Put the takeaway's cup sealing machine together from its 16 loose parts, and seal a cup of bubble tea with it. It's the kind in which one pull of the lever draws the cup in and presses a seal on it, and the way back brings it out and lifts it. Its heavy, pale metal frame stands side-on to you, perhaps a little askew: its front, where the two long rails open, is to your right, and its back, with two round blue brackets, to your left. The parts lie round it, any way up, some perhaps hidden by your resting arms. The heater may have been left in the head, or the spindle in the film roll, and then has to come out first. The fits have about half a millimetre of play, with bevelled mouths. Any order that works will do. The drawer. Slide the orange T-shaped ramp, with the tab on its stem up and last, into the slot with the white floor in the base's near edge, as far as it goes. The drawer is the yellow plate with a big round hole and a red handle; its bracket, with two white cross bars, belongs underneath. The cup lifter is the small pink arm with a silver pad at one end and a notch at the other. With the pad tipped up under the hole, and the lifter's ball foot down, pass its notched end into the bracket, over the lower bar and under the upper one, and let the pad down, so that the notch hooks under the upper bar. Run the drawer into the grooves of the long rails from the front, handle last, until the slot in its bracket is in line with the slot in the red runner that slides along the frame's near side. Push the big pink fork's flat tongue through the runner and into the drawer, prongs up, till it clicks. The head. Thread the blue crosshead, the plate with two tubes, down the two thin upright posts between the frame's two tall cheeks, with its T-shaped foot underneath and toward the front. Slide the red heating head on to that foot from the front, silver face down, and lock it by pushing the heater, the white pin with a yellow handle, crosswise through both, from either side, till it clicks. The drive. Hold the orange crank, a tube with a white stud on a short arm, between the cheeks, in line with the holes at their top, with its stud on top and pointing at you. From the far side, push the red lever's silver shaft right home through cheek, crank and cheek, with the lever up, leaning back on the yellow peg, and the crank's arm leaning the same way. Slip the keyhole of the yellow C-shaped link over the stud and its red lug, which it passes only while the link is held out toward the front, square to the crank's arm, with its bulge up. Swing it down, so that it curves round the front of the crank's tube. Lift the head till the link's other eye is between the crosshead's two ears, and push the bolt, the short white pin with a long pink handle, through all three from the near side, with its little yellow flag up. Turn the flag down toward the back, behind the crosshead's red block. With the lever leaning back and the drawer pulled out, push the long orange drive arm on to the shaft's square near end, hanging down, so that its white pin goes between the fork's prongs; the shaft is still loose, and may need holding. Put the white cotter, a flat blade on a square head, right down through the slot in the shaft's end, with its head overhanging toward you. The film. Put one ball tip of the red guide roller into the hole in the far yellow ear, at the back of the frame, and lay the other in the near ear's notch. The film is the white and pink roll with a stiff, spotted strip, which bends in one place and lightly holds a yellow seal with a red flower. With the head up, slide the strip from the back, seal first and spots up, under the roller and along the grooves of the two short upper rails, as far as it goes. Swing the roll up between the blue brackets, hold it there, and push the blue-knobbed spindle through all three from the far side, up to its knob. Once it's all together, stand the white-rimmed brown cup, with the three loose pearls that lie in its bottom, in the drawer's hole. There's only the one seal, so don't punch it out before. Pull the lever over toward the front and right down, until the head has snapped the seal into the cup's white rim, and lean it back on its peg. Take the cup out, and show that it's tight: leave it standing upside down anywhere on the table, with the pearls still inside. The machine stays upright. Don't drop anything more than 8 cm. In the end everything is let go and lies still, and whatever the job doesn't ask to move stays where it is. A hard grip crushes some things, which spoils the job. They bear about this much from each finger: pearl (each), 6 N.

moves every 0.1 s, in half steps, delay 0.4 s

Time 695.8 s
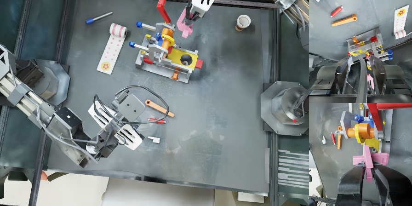C579 R527665339467589468525542587007 L489671280533574558422486562033

R481488436492494499494 L525488491505484489500
R481492436492492499494 L525486493505482487500
R479494430490492499494 L533488491507478485500
R478494418486492497494 L541492490508474483500
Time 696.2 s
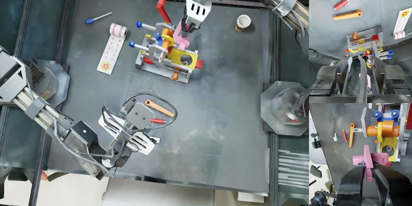C579 R524664329469586460525548584007 L495673277530570565415488552033

R481496436490492497494 L526488497505482487500
R482500438492492497494 L526486499505482487500
R477506432489492495494 L534486497505478485500
R472508420487490495494 L542490496508472483500
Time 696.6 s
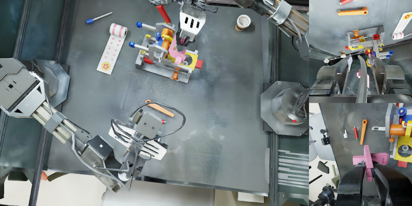C579 R521663318472584454523552582007 L501675274526565571410491542033

R478504438492490497494 L526484501505480485500
R476510442494492499494 L511478507501490490500
R474520438492492497494 L501472508499496492500
R473528434492492497494 L499472510497496494500
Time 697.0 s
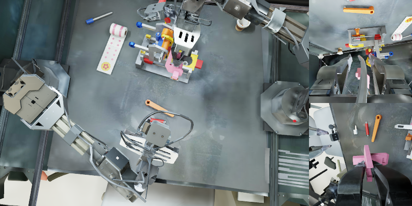C579 R518664306477582448522556580007 L507677272521560577405494531033

R481520450494494499494 L499472510497496494500
R486526461 L499474508497498494500
R489534471 L497474508497498494500
R491536475 L497474508497498494500
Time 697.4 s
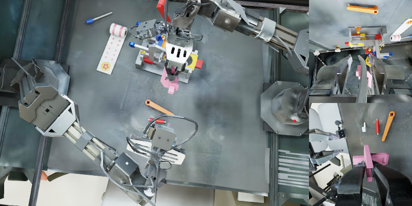C579 R514666297481581444520559578007 L509677271520559578404495528033

R491528473 L497474508499498494500
R494524477 L497476508
R494520481 L497474508
R496516482 L497474508
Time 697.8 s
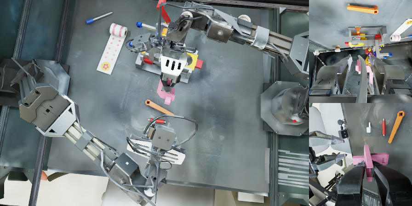C579 R513671292481580443520560577007 L509677271520559578404496528033

R496516484 L497474508
R496514482 L497474510
R494514484 L497476508
R496512484 L497478508
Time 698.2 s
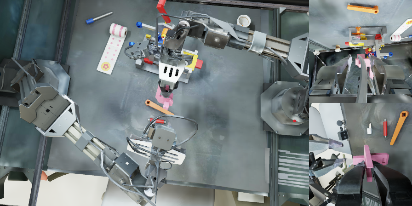C579 R512674290481580443520560577007 L509677271520559578404496528033

R497508488 L497478508
R499504490 L497478506
R499504492 L497478506
R499504492 L495478509
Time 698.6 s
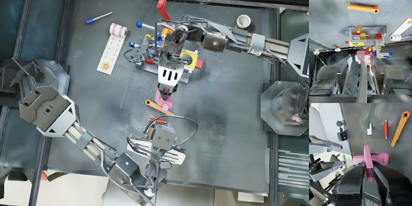C579 R511676288481580443520560577007 L509677271520559579404496528033

R499502492 L497478508
R497502492 L497478506
R499502492 L497476506
R497500492 L497478506
R499502492 L497478506
R497500492 L497478508
R499502492 L497478506
R499502492 L497478508
R497502492 L497476506
R497500492 L497478506
R499500492 L495476507
R497502492 L497478508
R499502492 L497478506
R497502492 L497478508
R497500492 L497476508
R499502492 L497476506
R499502492 L497478506
R499502492 L497476506
R499502492 L497476506
R499502492 L497476508
R497500492 L497478506
L497478506
L497478506
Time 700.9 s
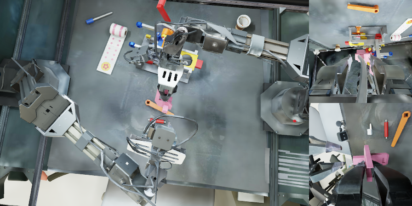C579 R511677288481580443520560577007 L509677271520558579404496528033

L497478506
L497478506
L497480510496498496500
L500476516495496494500
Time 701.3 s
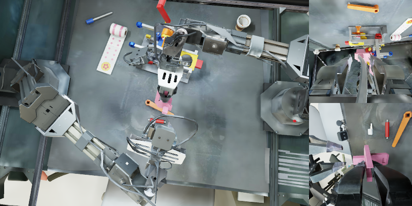C579 R511677287481580443519560577007 L509677272520558579404496528033

L502480518496498496500
L502484520494498497500
L499486514
L499488508
L496488504
L496490504
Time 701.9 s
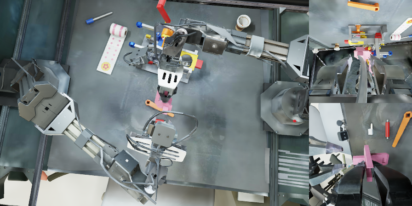C579 R511677287481580442519560577007 L509675274520559578404498526033

L496490504
L498488504
L496488502
L496486504
L496488504
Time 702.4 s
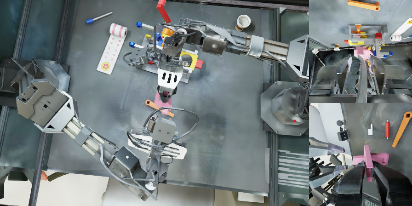C579 R511677287481580442519560577007 L510675274520560577404498526033

L498488504
L498490504
L498488504
L496488502
L496488502
L498490502
L498490504
L496490502
L498490504
L496490502
L498488504
L498488502
L496490502
L498490502
L498488504
L498488502
L499490506
L501492508
L499492508
L499490506
L498490504
L496488502
L496488502
L496488502
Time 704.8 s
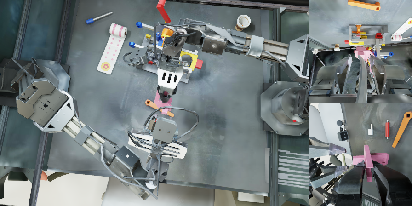C579 R511677287481580442519560577007 L510676275520560577404498526033

L496488504
L498488504
L498492502
L498494502
L498494502
L498494502
L498494502
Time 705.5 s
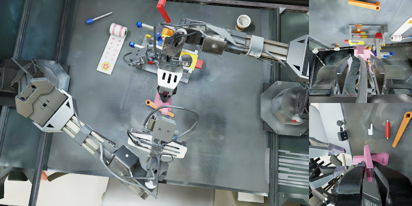C579 R511677287481580442519560577007 L510675275520560577404499526033

L498494502
L498494502
L498494502
L498494502
L498492502
L500496502
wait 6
L500502504502500500500
L503508508
L503508510
L505510510
L503510512
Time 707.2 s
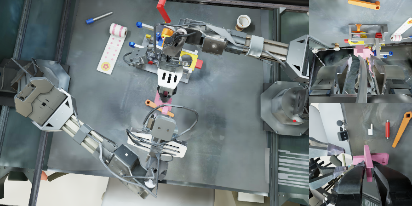C579 R511677287481580442519560577007 L510675275520560577403499526033

L503510510
L503510508500500502500
L503510510
L503510508
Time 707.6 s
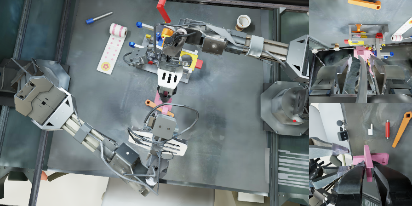C579 R511677287481580442519560577007 L510676277520560577403499526033

L503512512
L503512512
L503510510502500502500
L501506506
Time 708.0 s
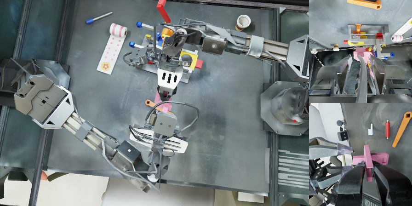C579 R511677287481580442519560577007 L511678279520560577403498526033

hold
hold
hold
hold
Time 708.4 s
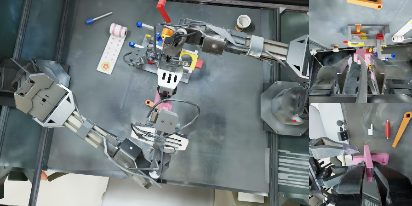C579 R511677287481580442519560577007 L511679280520560578403498526033

L500500500500502500468
L500502500500502500468
L500498500500500500482
L500498498500500500486
L500500498500500500486
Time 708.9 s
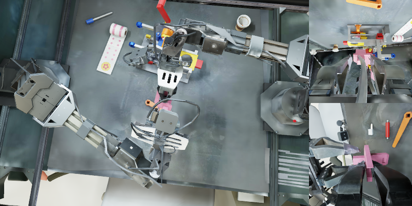C579 R511677287481580442519560577007 L511680280519560578403497526019

L502500498500500500486
L502500498
L502500498
L502500498
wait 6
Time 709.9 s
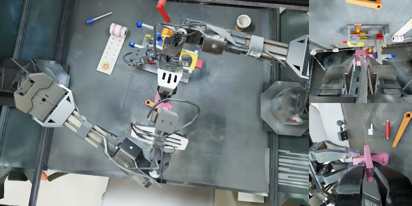C579 R511677287481579442519561577007 L511680280519560578404497526015

R500502502502498500521
R502502502502500498521
R500502502500500500515
hold
L498504498
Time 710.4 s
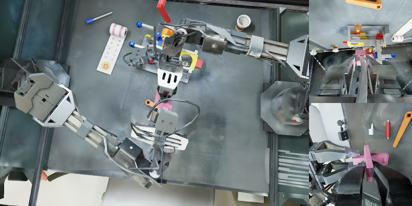C579 R511676287482580442519560577011 L511680280519560578403498526015

hold
hold
R503490506
R505482514 L498504498
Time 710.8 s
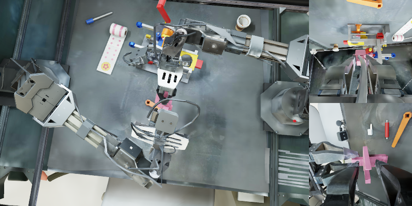C579 R511677287481580443519560578026 L511679280520559578403498526015

R506472518
R504470524
R507468527
R505468528
R504478520
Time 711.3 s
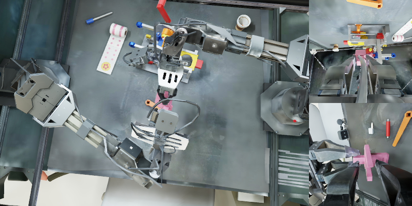C579 R512675287483580442518560578026 L511679280520560578403498526015

R501488512
R499492508
R501492508
R499496508
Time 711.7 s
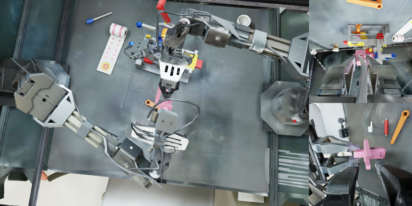C579 R513670291482580442518560578026 L511679280520560578403498526015

R499496508
R501496508
R499496506
R499496508
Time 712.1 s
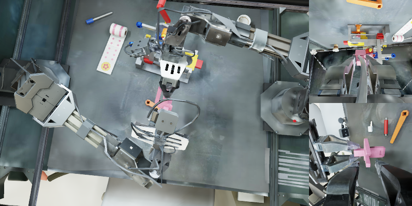C579 R513670291482580442518560578026 L511680280520560578403498526015

R499498508
R501496506
R501496508
R501498508
R499496508
R501496508
R501498506
hold
R498498504
hold
R500498504
R500496504
hold
R500498504
hold
R500498504
R500502504506492501500 L483522496506500497490
R501504506512482503500 L467546489514502495490
R502508504514476503500 L456552482517504492490
R502514502517470504500 L453546489525506489490
R504514498521464506500 L454544507531506485490
R501512494514474503500 L471522511523504488490
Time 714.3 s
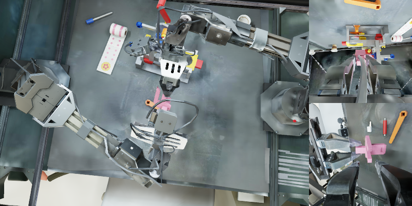C579 R513670292483581444514558580026 L509685281518556581403497524015

R504512496516474502500 L476522523525504489490
R504514500519470504500 L473530535533504487490
R502516500521466506500 L471542547537504486490
R502514496521466504500 L471546553535506490490
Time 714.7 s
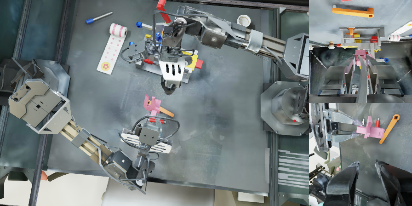C579 R514672293490586450498550587026 L501695280523541588404498527015

R502512496516474502500 L479538546529504493490
R502510498514476503500 L481538552523504494490
R502512500515476505500 L480540562522502496490
R502512500517474504500 L481542572522500496490
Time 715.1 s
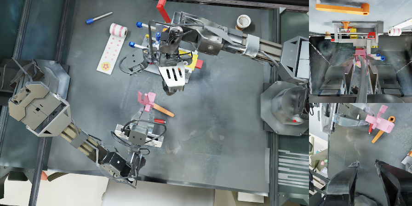C579 R514674294495591459480540590026 L497701288528521594404501528015

R502508496510482501500 L487528552516500498490
R502508496510482501500 L487526556510498499490
R502508498512478503500 L486532564508500499490
R502510498517476504500 L484538578508498499490
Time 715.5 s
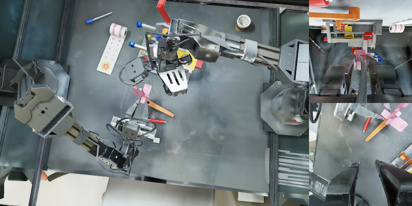C579 R514676295498594466467531589026 L493708297531507595405501531015

R500510498512484503500 L488528558506498501490
R504510496514478503500 L493514529
R506512499519470504500 L495504509
R506512499523464506523 L496502504
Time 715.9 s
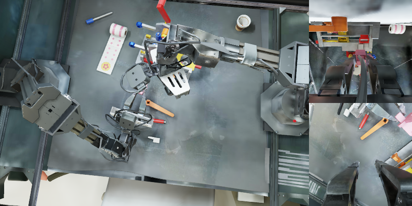C579 R514677296499596473456524586026 L491713307531502595405502531015

R506508497523462506523 L496504502
R506506499525462508513 L494502503
R508506501525462508500 L494502503
R506504501525462508500 L494504503
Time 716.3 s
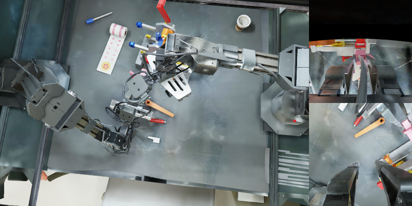C579 R514680296501598482442515580036 L491714311531501595405501531015

R504504504523462508500 L494502503
R506504503525462508500 L494502503
R504506502525462510500 L494502503
R506504501525462510500 L494502503
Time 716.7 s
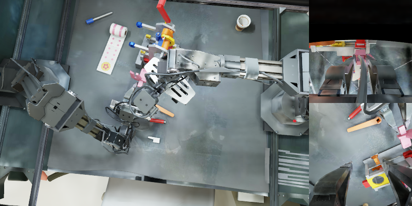C579 R514682297499600496424502565049 L491714311531501595405501531015

R504506502523462508500 L496502504
R504506504523462508500 L496504502
R504508504525462508500 L494502503
R504506502525462510500 L496502502
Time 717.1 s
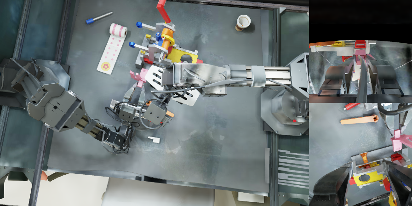C579 R514685298494599509411490545049 L491714311531501595405501531015

R502506500525462508500 L494502503
R502506502525460508500 L496502502
R502508502525460508500 L496504502
R504508502525462508500 L494502503
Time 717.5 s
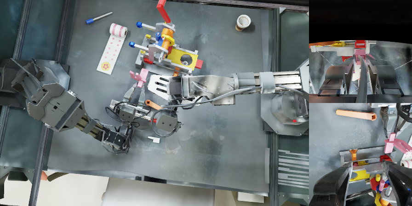C579 R514687299486597520404482522049 L491714311531501595405501531015

R504508502525462508500 L496502502
R502508502525460508500 L496502502
R500508502525460508500 L496504502
R502510502525462508500 L496502502
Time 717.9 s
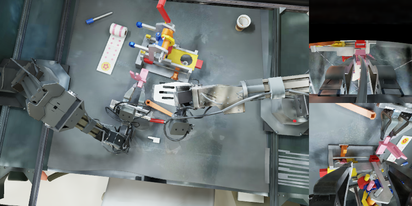C579 R514689299476593529403476496049 L491714311531501595405501531015

R502510500525460508500 L494502503
R502510500525460508500 L496502502
R502512498525460508500 L496502500
R502512498525460506500 L496502500
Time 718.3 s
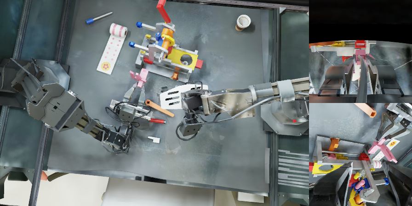C579 R514690300464587535408474471049 L491714311531501595405501531015

R500512496525458506500 L494504503
R502508496519472504500 L494502503
R502506498510486501500 L494502503
R504504498504496500500 L494502503
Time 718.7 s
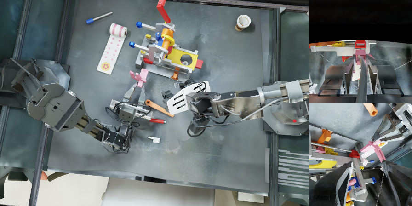C579 R514692300452580537419475447049 L491714311531501595405501531015

R504504498 L494502503
R504504498 L496502502
R504502498 L496502502
R504502498 L496502502
